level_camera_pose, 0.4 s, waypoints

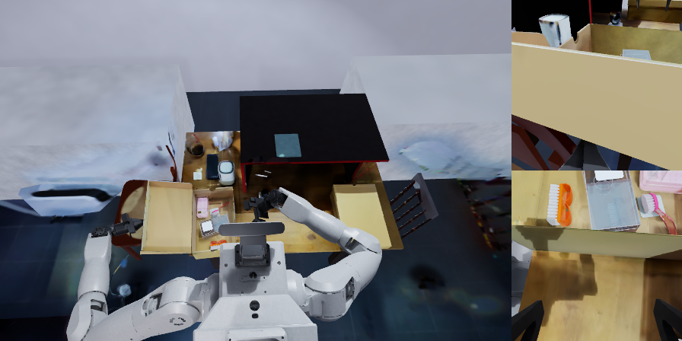R -8 1319 551, -60 80 -10, -16 0 99, 89. L -529 1317 516, 87 24 43, 43 2 -90, 0. Camera 1491, 1 85 53, 100 -1 0
R498830388440580490484500599089 L368829379587524543543502410000

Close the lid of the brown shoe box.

R509829388440579493488500599090 L372819379588523542543501409000
